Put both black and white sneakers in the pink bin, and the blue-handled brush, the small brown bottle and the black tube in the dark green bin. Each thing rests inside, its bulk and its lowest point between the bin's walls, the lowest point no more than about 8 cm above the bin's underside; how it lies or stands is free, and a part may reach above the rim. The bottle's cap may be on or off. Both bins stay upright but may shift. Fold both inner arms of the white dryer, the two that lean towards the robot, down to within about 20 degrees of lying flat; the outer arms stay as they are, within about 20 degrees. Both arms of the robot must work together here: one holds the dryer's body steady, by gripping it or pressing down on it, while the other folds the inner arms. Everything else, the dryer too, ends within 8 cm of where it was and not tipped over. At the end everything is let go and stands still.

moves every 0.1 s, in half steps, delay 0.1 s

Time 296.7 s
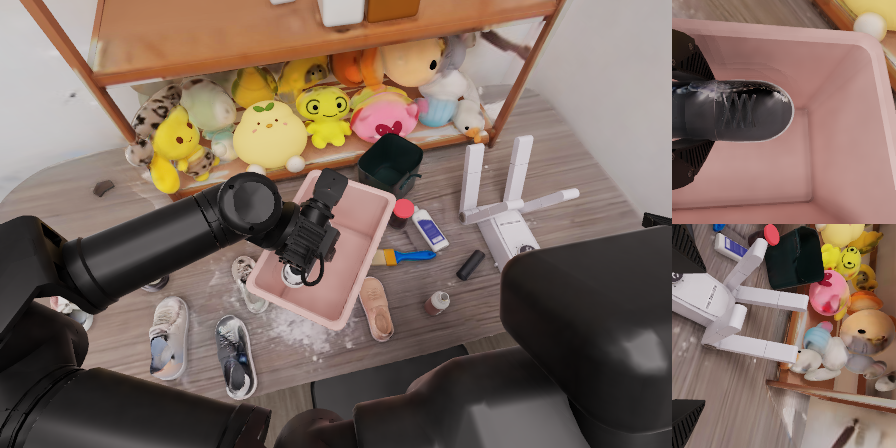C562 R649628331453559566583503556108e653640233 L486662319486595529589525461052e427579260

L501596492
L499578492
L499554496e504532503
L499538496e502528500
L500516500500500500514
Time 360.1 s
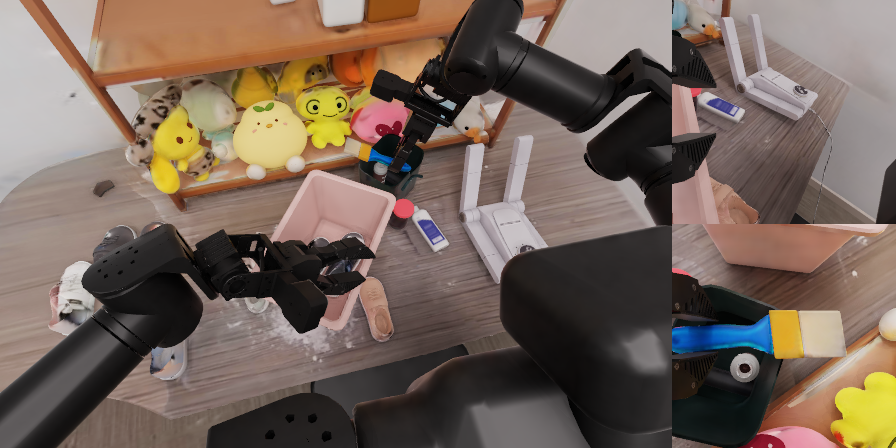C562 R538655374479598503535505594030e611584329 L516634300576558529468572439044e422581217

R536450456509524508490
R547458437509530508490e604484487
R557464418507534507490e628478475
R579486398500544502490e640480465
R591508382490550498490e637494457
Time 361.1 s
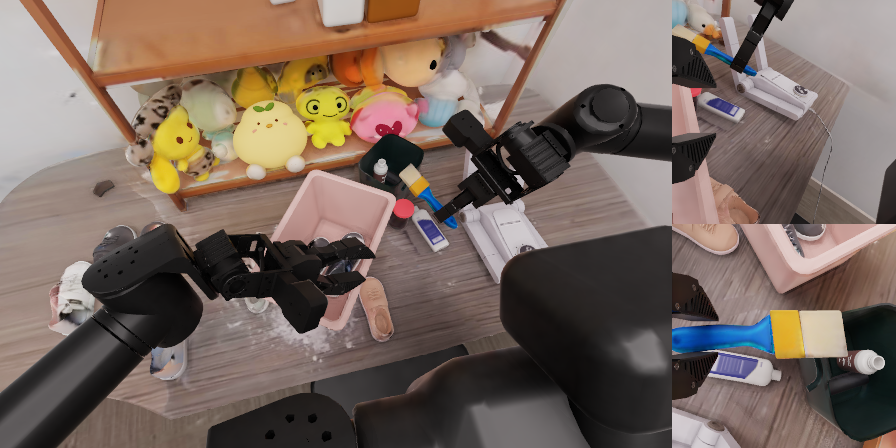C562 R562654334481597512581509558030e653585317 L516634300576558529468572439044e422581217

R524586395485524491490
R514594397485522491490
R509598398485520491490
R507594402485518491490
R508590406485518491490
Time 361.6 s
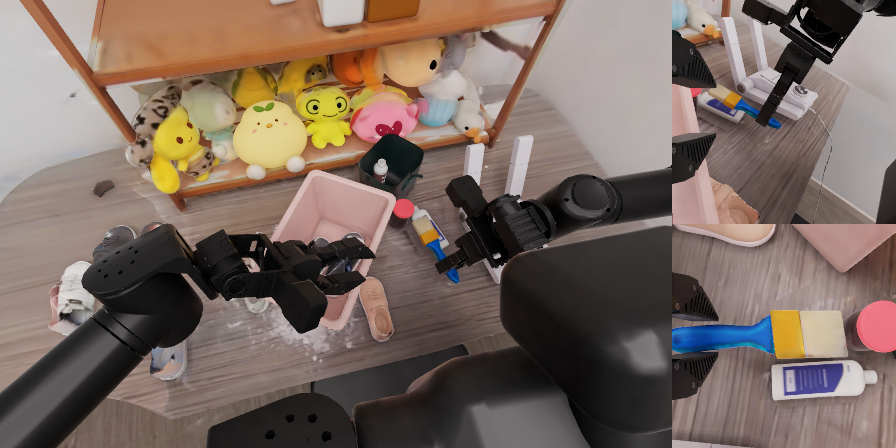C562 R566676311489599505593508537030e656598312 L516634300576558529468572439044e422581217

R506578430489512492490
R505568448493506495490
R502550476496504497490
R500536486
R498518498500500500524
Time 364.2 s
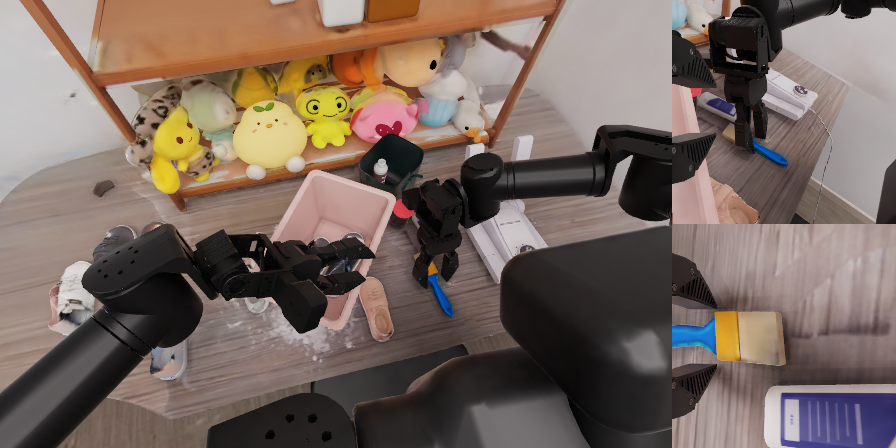C562 R564692311513591461595500532049e630603324 L516634300576558529468572439044e422581217

R500500500500500498460
R502500500500500500463
R502500500500500500463
R502500500500500500463
hold
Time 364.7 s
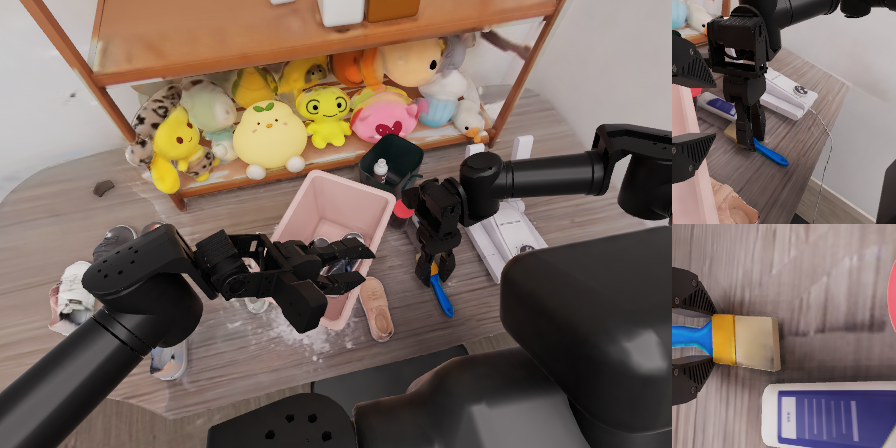C562 R564692311513591461595500532037e630602324 L516634300576558529468572439044e422581217

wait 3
R500480500
R500460500
R493424515505496505490
R491400527511492508490
R483406552525484523490
R475426563535476534490
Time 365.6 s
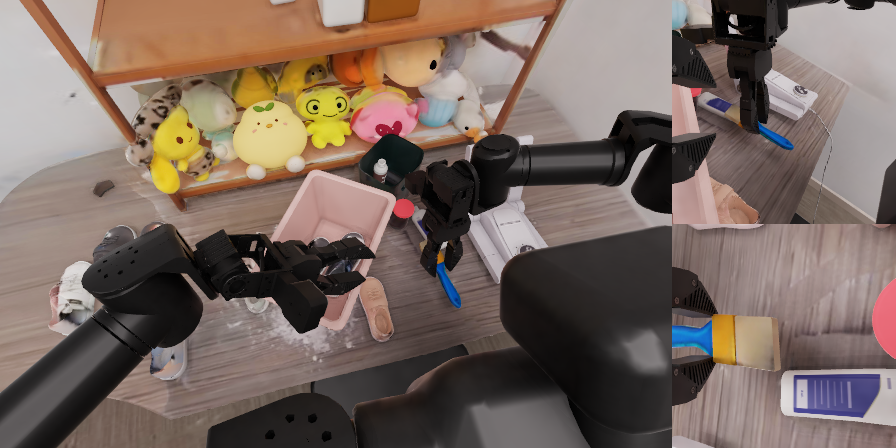C562 R563677315512594468593501537037e634597324 L516634300576558529468572439044e422581217

R479434574541470535490
R477434577541470535490e544448491
R472430578536472539490e543454487
R470424580532470540490
R462418581525470545490
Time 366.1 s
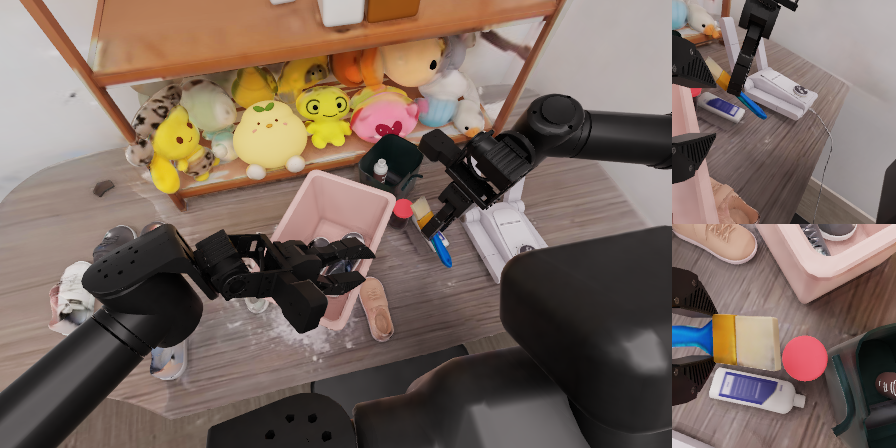C562 R557661333483599499577514563037e645588321 L516634300576558529468572439044e422581217

R457414582518470548490
R457414584516470547490
R453416581516468547490
R450426581516468547490
R445434582514468549490
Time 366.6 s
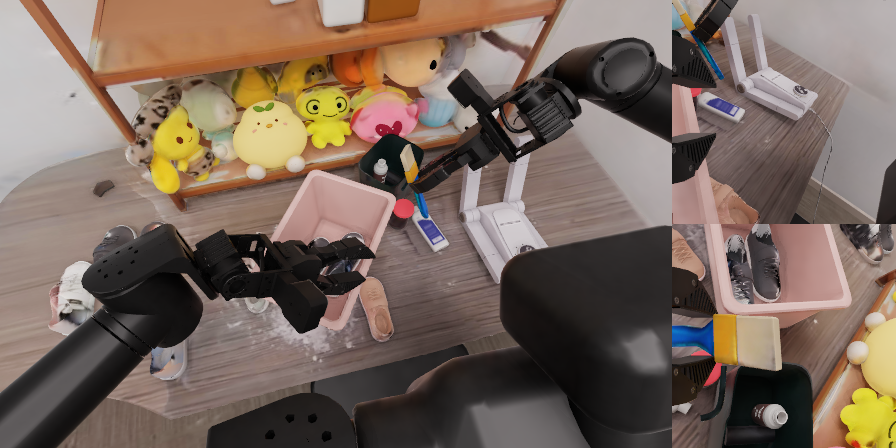C562 R544640353443582503544528585037e650588318 L516634300576558529468572439044e422581217

R441452581524462539490e483534505
R460472558523470522490e483524507
R449474558531462520490
R444480565535460520490
R451494563532464516490
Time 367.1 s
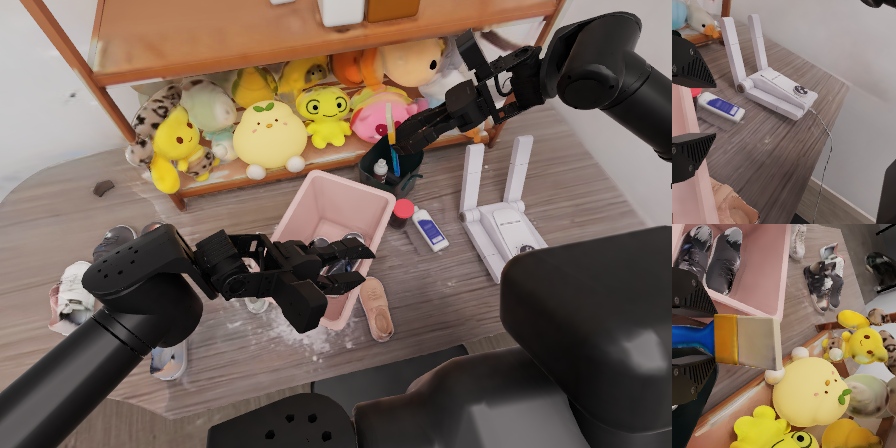C562 R532630371423564498508514599037e646593320 L516634300576558529468572439044e422581217

R466502543521476510490
R479504529513486506490
R490502512506494503490
R497502504
hold
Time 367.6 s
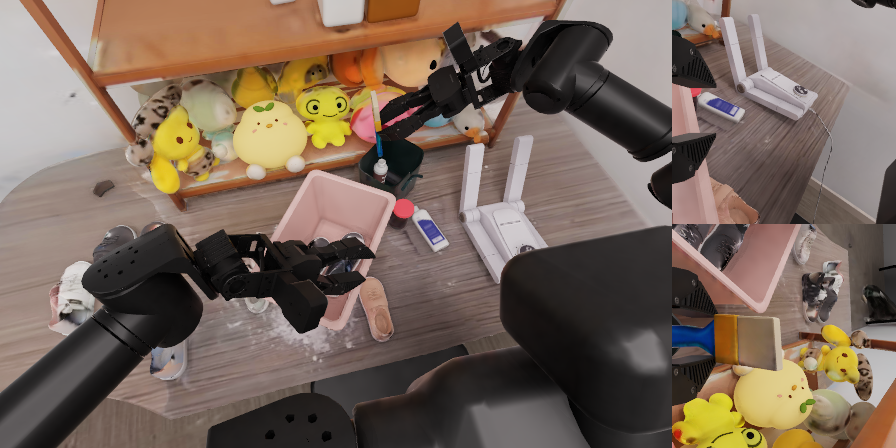C562 R525629379419559494492499600037e640595322 L516634300576558529468572439044e422581217

hold
hold
R500520500
R500540500
R502586500
R500618500
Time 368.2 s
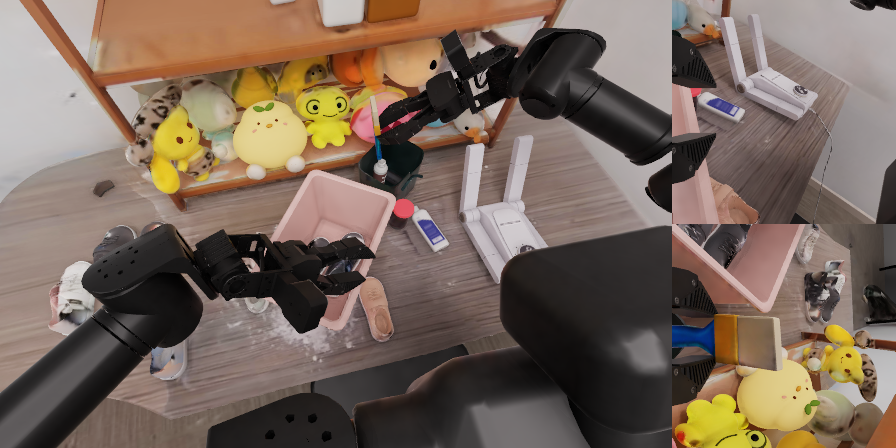C562 R525634379419558494492498600037e640597322 L516634300576558529468572439044e422581217

R503628496
R501616496e483566483
R500590498e482556485
R499570496
R500546498
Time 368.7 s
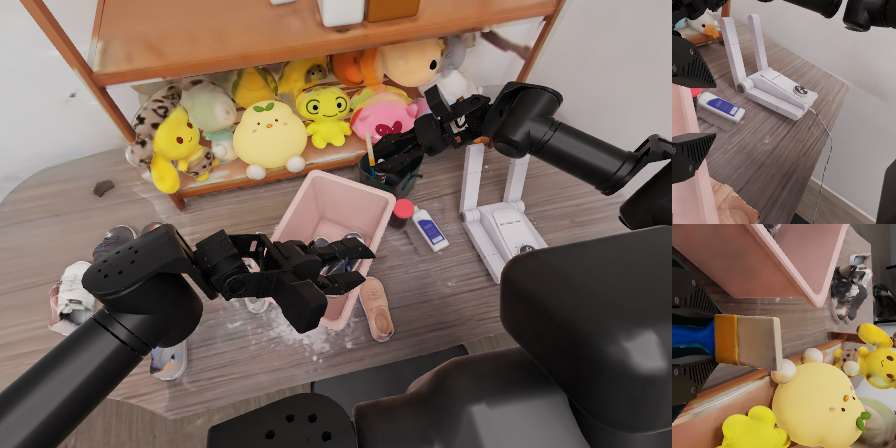C562 R525660379419559494492499600037e637610319 L516634300576558529468572439044e422581217

R500536498
R500520498500500500514
R502510498500500500507
R502502500500500500506
hold
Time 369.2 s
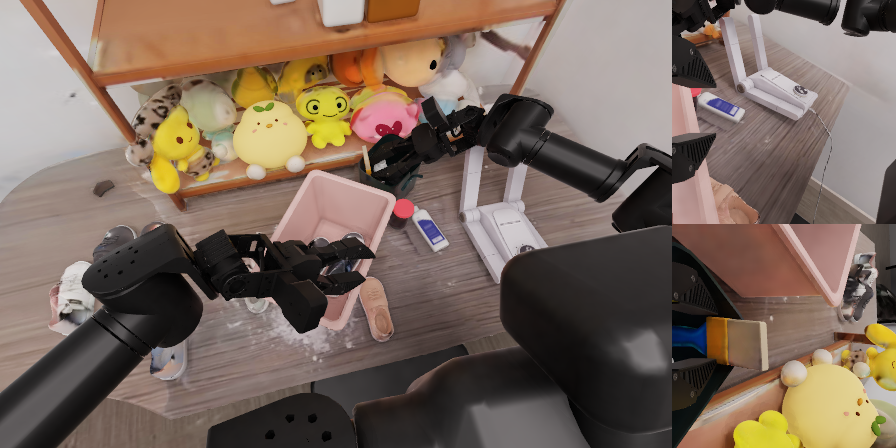C562 R525666379419559494492499600043e636612318 L516634300576558529468572439044e422581217

hold
hold
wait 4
R500480498
R500458498
R501408492
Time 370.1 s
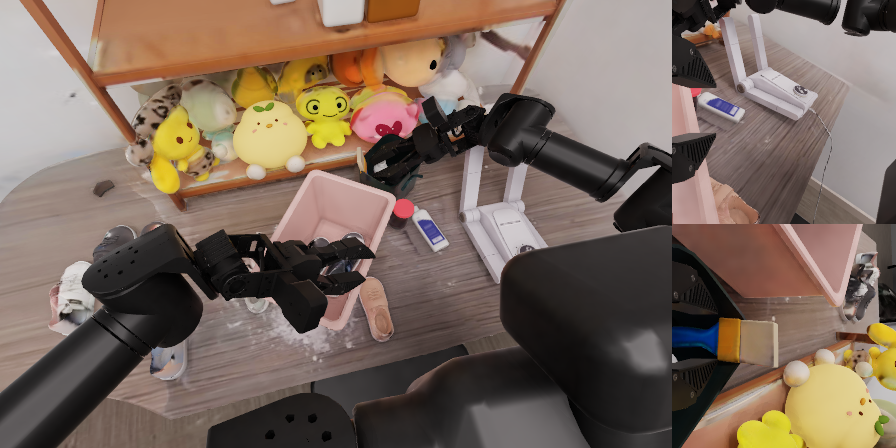C562 R526664379420559494492500600044e637611318 L516634300576558529468572439044e422581217

R507376483
R512376480
R514396478e527478495
R509432481e515492495
R502454486
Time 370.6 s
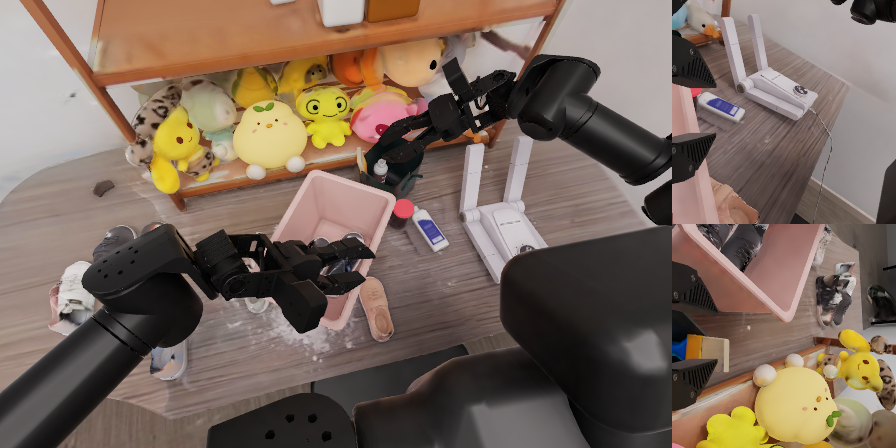C562 R529640374420559494492499600044e644604318 L516634300576558529468572439044e422581217

R501482492
R500490498
R498496500
R498496500
R498496500
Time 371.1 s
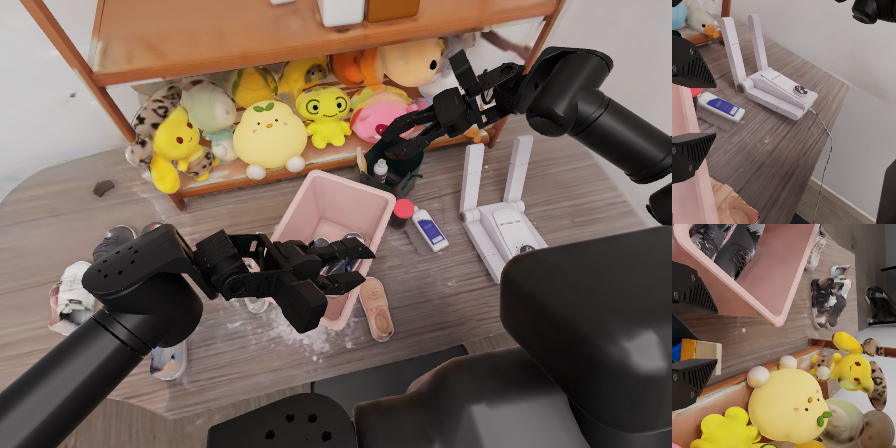C562 R529637373420559494492499600044e645603318 L516634300576558529468572439044e422581217

R498496500
R498496500
hold
hold
hold
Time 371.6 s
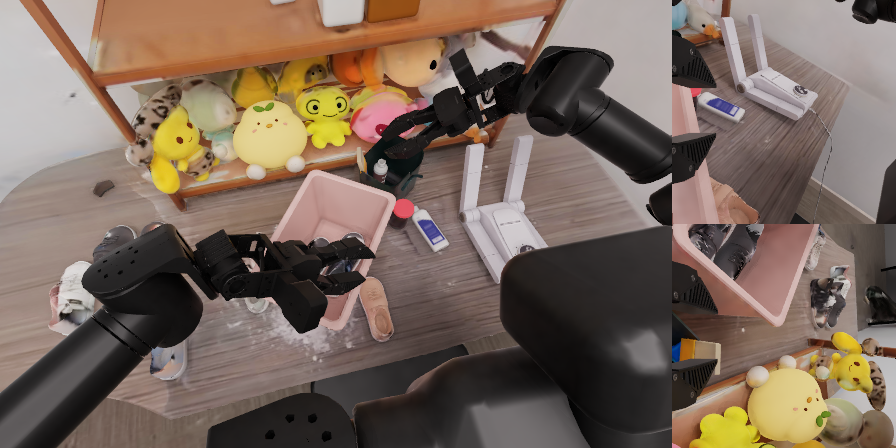C562 R529637373419559494492499600044e645603318 L516634300576558529468572439044e422581217

hold
hold
hold
hold
hold
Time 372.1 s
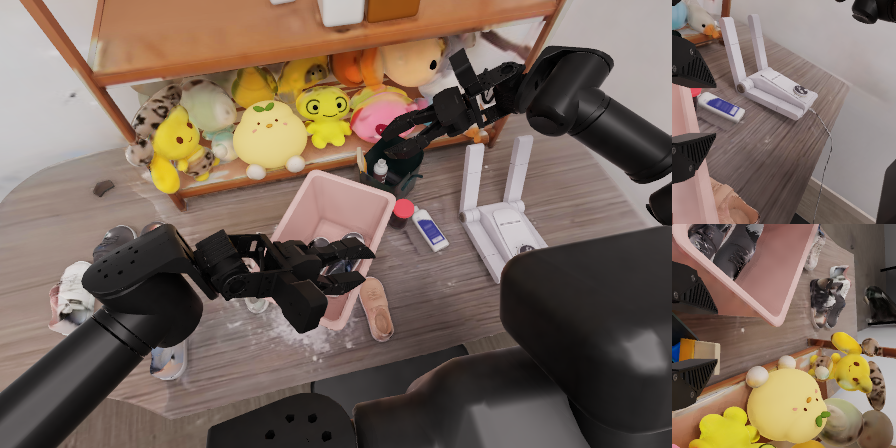C562 R529636373419559494492499600044e645603318 L516634300576558529468572439044e422581217

done
